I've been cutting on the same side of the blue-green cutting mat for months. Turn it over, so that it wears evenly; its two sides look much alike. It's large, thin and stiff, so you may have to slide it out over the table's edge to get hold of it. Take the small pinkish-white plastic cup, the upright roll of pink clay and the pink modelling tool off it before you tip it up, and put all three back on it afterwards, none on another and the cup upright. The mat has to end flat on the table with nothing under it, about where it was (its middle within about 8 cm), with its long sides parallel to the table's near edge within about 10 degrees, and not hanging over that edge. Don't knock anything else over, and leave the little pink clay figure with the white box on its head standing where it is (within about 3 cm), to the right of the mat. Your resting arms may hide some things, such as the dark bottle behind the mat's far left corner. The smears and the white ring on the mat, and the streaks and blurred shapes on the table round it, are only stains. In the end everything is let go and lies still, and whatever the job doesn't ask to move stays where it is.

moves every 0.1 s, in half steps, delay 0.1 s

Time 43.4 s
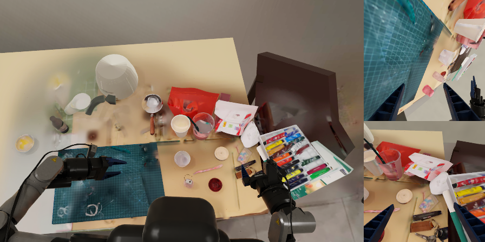C567 R570769321480556580597501523101e571757207 L439789321574565516558426533067e371713255

L574500540547564529516
L577502535545564529511
L581502531545566529515
L583500527543566529510
L588500524541566529514e562522577
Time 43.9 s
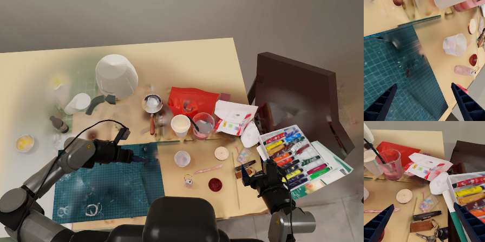C567 R570769321480556580597501523101e571757207 L457791329560580506576446464092e381718274

L590502520539566530509e572520578
L595502513535566530505
L595502511531566532500
L594504508526566533500
L596504507525564533500
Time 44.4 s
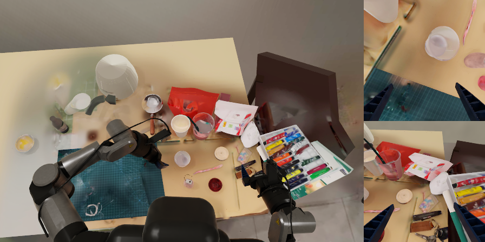C567 R570769321480556580597501523101e571757207 L480793332537593502548483414100e403720292

L592504502519558530500
L587504498515554530500
L561502499510538521500
L540500498505524513500
L514502504503510508500e529476509
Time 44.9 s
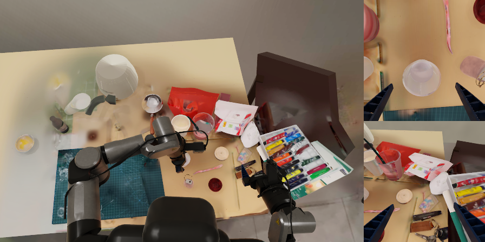C567 R570769321480556580597501523101e571757207 L497794332519598502513499401100e427718303

L506500503e511480505
L495498506
L496498504
L498498504
L498498504
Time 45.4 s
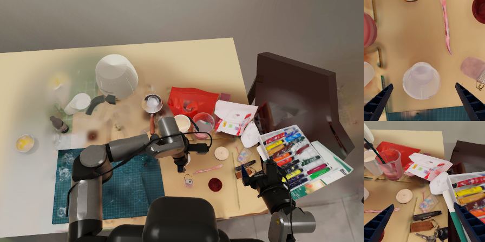C567 R570769321480556580597501523101e571757207 L499794332517599502509501400100e431716304

L498498504
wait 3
L497514506
L497530508
L500550502
L502558498
L502546496
L502528496e506502501
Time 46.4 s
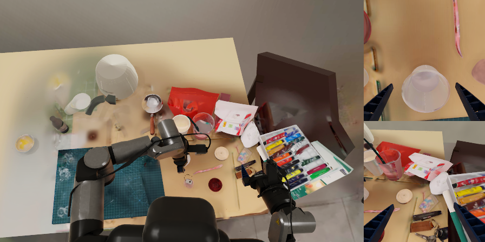C567 R570769321480556580597501523101e571757207 L498803333516599503510501400100e432719303

L502512498500500498461e504492502
L500504500500500500461
L498500502500500500474
L500500500500500500491
L500500498500500500491
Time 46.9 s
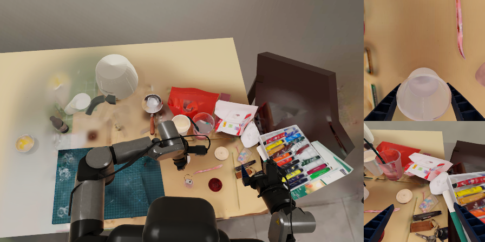C567 R570769321480556580597501523101e571757207 L498806333517599502510501400071e432719303

L500500498500500500491
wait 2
L498488500
L496476502
L465462506
L437454509
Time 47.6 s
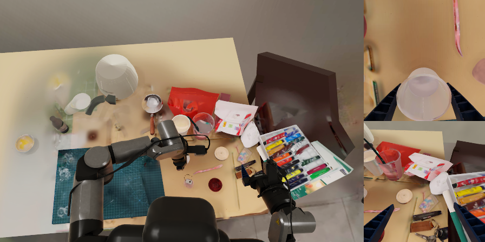C567 R570769321480556580597501523101e571757207 L496803333516599502510501400071e430717303

L402468515
L386486513
L380498515
L388502514
L404510511
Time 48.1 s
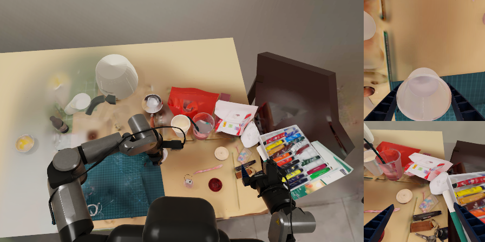C567 R570769321480556580597501523101e571757207 L470798336516599502509501400071e410712300

L418518509
L445526506
L459532506
L482526502
L490522501
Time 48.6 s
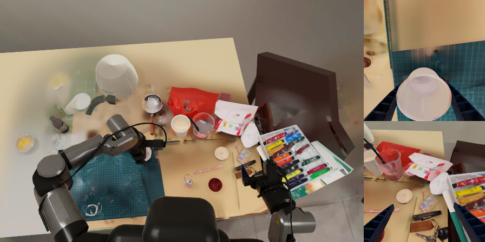C567 R570769321480556580597501523101e571757207 L454803338517599502510501400071e400713295

L500510502500500500522
L502504498498500500522
L502500498500500500515
hold
hold
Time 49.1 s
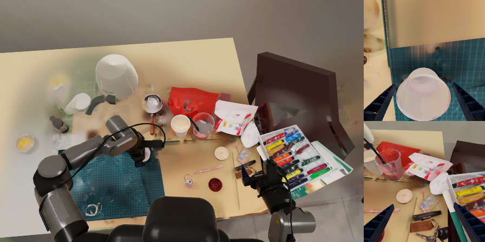C567 R570769321480556580597501523101e571757207 L453805338516599502510501401092e400714294

hold
hold
L502486500
L504470500
L525444497500498498500
L545428493501496494500
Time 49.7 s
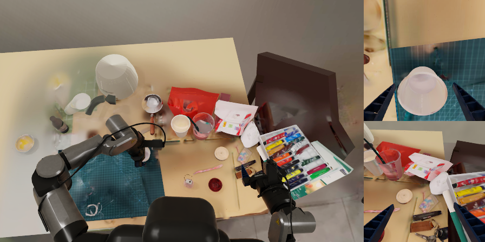C567 R570769321480556580597501523101e571757207 L454801338516599502511500401092e400712295

L582442487501496492487
L607462482501494492487
L626480474501496492474
L623488476503496492481
L622496473503496492472
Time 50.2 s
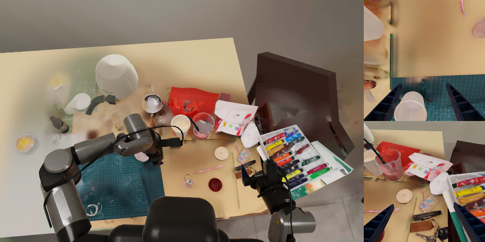C567 R570769321480556580597501523101e571757207 L477791334522597504518500402067e409710299

L622498471501496492481
L622500471501496492480
L622502473503494492489
L620512473503494492494
L620518473501496492500
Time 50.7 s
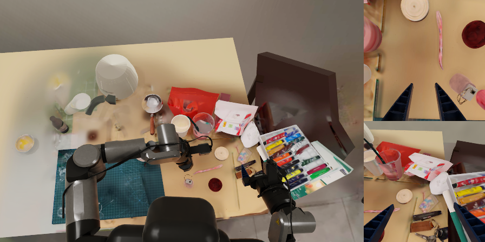C567 R570769321480556580597501523101e571757207 L508791327529596508524501403035e427714304

L597540477501496494500
L579558481502496496500e568548483
L542558487e540544482
L519546490
L504524500
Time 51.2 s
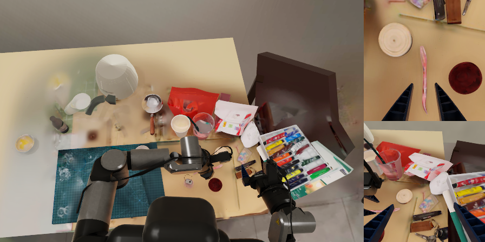C567 R570769321480556580597501523101e571757207 L527802323532594510527501404034e444722302

L500508496
hold
hold
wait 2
L498512500
L496522498
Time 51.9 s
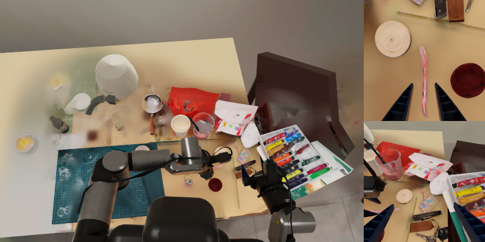C567 R570769321480556580597501523101e571757207 L527804323532594510527501404034e444724301

L496528498
L500528496
L500522498
L500514496
L502506498500500498466
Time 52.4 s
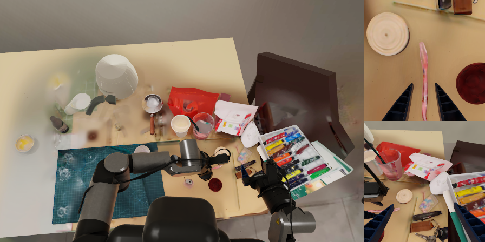C567 R570769321480556580597501523101e571757207 L527809323532594510528501404034e445726300

L502502498498500498466
L500502498498500500480
L498502500500500500490
L498500500500500500490
L500500500500500500490
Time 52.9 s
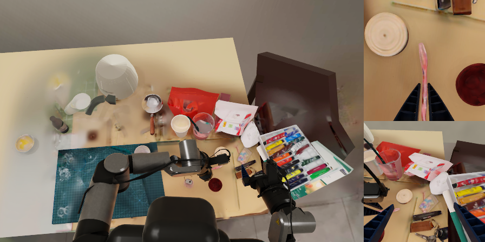C567 R570769321480556580597501523101e571757207 L527810323533594510527501404011e444726300

hold
hold
L500488500
L500476500
L494444499
L488418501
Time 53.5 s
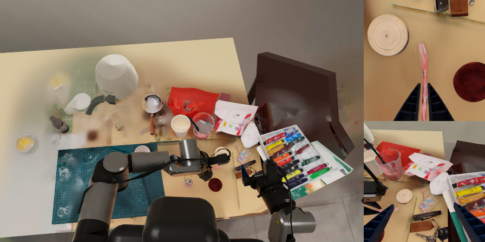C567 R570769321480556580597501523101e571757207 L526806322532594510527500404011e443725301

L464408500500502500490
L440412497500506500490
L412438496502506500490
L398460495502506500490
L384484489500506500490
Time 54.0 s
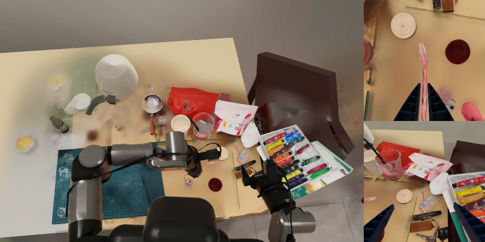C567 R570769321480556580597501523101e571757207 L512787321533594509524501403011e427715303

L383490489500506500490
L381498487498506500490
L383498489500506500490
L381502489500506500490
L381502489500506500490e405490431
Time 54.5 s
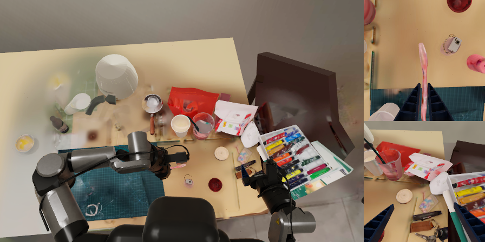C567 R570769321480556580597501523101e571757207 L479786318533594506516501401011e397710292

L381512489498504500490e414492426
L381520487498504500490
L396540490500504500490
L410558492500504500490
L441570489
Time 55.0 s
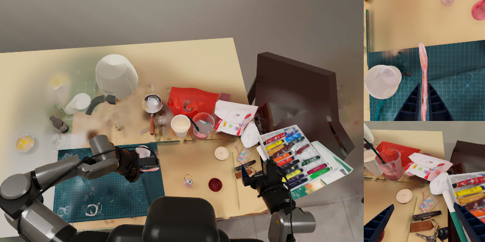C567 R570769321480556580597501523101e571757207 L452793316534594505509502400011e381708278

L461574492
L485564494
L492554495
L500534496
L500522496e502524496
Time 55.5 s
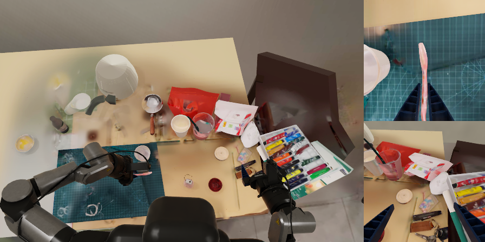C567 R570769321480556580597501523101e571757207 L446807315533594505510501401011e379713274

L500510500500502500518e502518496
L500504500498500500518
L502500500500500500514
hold
hold
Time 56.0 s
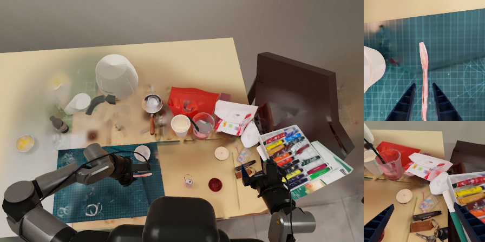C567 R570769321480556580597501523101e571757207 L446809315533594504510501400028e379715274

hold
hold
L502482500
L502464500
L517432494500502498500
L532410485500504496500
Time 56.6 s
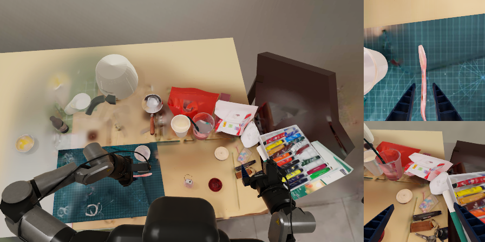C567 R570769321480556580597501523101e571757207 L447804314534594503510500400028e379713274

L566424469503508492514
L592450454503510492514
L609476440501512490529
L614490438501514490522e539560532
L612500432499514490524e549572534
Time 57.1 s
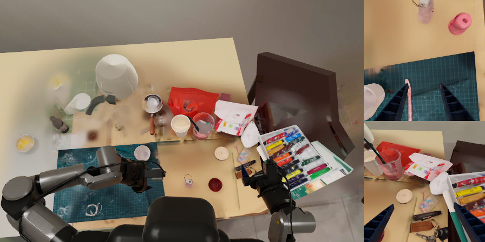C567 R570769321480556580597501523101e571757207 L470790302541591502502501400061e384714279

L618498435499512488513
L610504438499512490507
L603508439499514490500
L571516458499510494500
L541520472498506496500e532540502
